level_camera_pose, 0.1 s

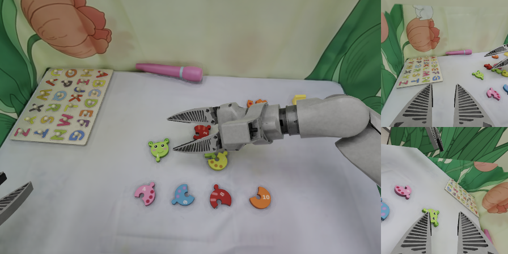R -45 475 277, -89 43 15, -16 -61 78, 65. L -348 414 132, 27 47 84, 95 1 -30, 53. Camera 562, -2 85 53, 100 3 0
R489619319411543515484439578065 L413603283527547584595501470053

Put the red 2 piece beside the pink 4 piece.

R492621320412542524498447585068 L413603283526547584595501470054
